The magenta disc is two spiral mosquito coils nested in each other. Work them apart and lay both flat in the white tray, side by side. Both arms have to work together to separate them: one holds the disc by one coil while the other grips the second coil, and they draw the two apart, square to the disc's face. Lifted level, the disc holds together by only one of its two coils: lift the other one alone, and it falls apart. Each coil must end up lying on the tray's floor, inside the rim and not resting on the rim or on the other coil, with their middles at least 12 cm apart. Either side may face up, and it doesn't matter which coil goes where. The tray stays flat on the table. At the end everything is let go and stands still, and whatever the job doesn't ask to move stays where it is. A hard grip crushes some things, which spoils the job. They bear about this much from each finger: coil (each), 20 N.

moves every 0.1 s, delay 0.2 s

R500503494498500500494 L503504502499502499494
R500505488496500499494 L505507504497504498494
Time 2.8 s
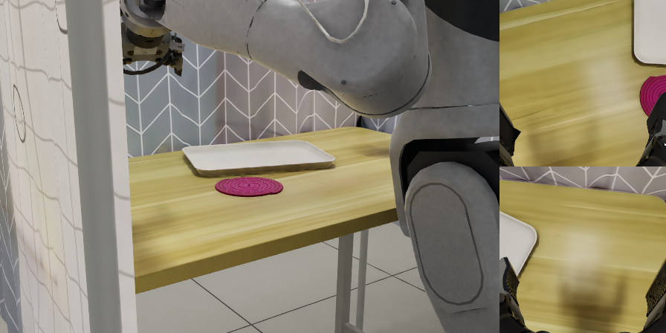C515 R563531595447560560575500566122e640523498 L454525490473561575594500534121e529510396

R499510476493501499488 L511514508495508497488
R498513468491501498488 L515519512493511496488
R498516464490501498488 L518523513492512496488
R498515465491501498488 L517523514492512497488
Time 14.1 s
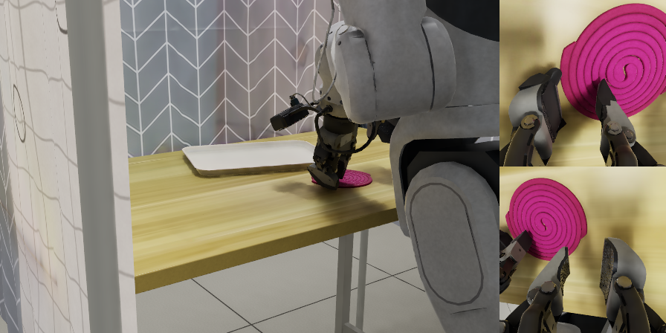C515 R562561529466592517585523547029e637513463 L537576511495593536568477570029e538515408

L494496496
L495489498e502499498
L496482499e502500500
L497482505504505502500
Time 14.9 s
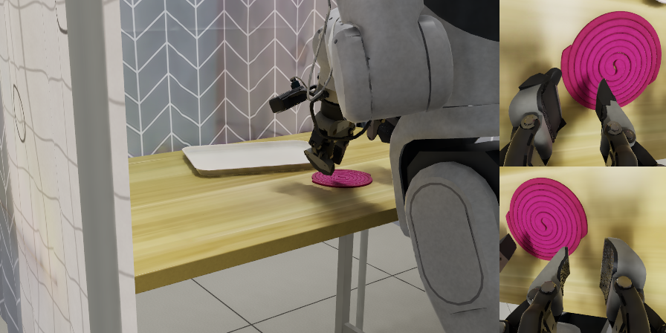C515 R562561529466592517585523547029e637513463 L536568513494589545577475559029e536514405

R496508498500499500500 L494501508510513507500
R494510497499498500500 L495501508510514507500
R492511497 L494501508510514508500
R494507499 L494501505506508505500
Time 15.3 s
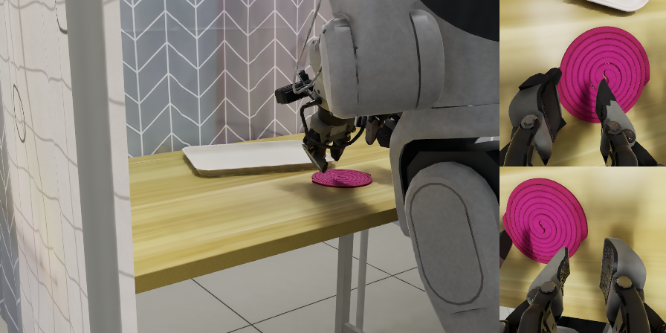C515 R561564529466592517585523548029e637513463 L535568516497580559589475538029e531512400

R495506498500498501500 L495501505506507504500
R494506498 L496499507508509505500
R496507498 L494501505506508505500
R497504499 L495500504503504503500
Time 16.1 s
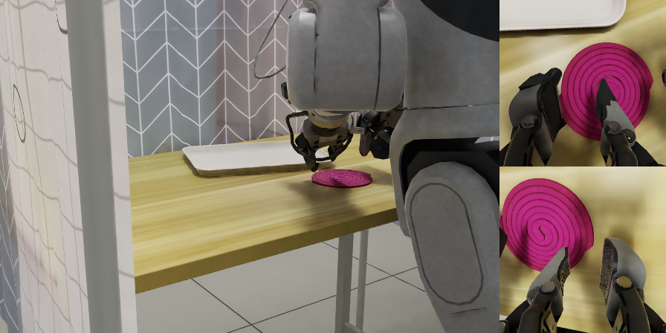C515 R558569528465592516584523550029e636514463 L534568520503569572597481514029e522511397

R496502499 L496500503503503502500
R496503499500499501500e503502505 L497499504504504502500
R497502499e504502505 L496499503502503502500
L496500501
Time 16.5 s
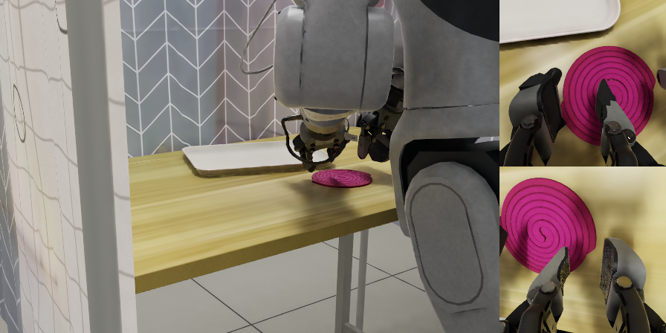C515 R557570528465592516583523550029e636514464 L533568522506565576598483507029e520510397

L497499501
L498499501
L498498501
L498499501
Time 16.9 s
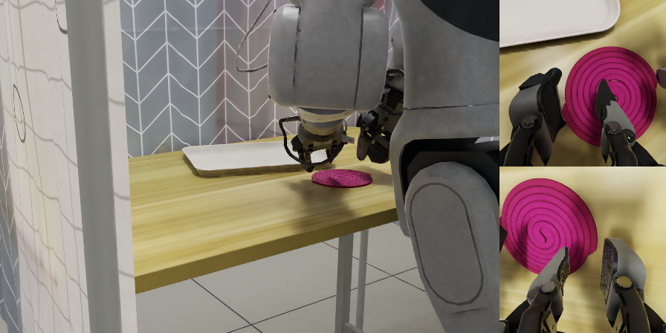C515 R557570528465592516583523551029e637515465 L533568522506565575599484506029e519510397

hold
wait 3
Re509504512
Re518508523
hold
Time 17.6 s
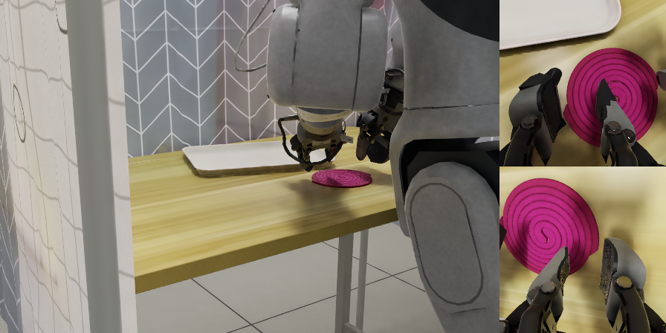C515 R556570527464592515583524550029e638515466 L532568522506565576599484506029e519510397

hold
hold
hold
hold
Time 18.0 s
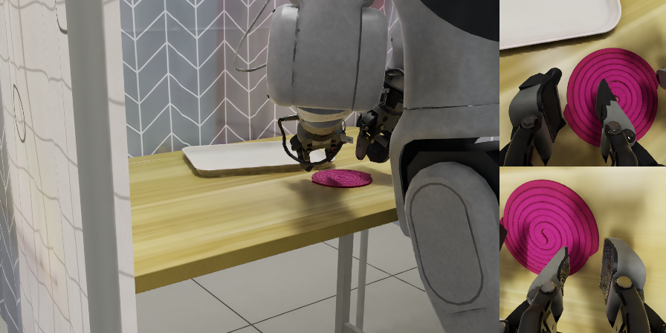C515 R556570528464592516583523551029e641516470 L532568522506565576599484506029e519510397

hold
hold
hold
hold
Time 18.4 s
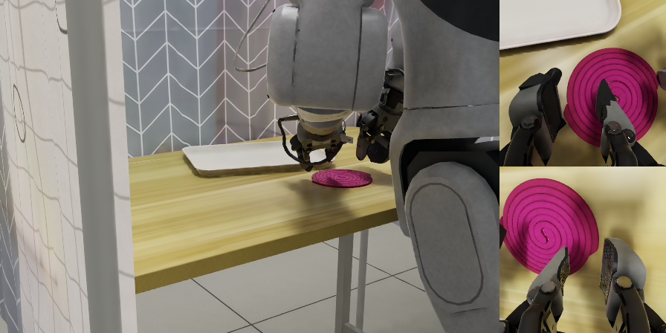C515 R557570528464592516583523551029e641516470 L532568522506565576599484506029e518510397

hold
R501503499500505500500 L499502504500505500500
R502505499500510500500 L499504507500510500500
R502506497499512500500 L495506508500511501500
R501506497499512500500 L495506508500511501500
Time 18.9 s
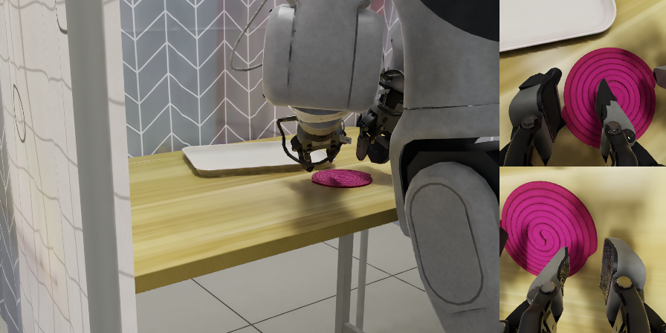C515 R557571528466592519586523545029e641516469 L533569523512565575599484499029e516511399

R500507497500507500500 L496507505500506500500
R498509497 L497508503
R498508498 L502509500
R498507499 L504507500
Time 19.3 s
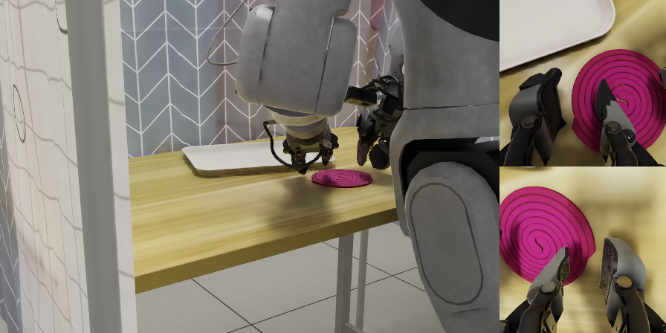C515 R557574527468592522590523536029e639514465 L531572525519565574598484489029e512512402

R498503501 L503503500
R497502500 L503502500
R496502500 L504501501
R496501500 L504501501
